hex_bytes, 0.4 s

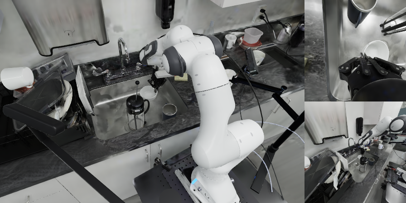R 22 918 915, -8 97 -24, -91 -17 -39, 7. Camera 863, 0 75 66, 100 0 0

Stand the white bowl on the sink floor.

7B87DE93180B7F6827FFC
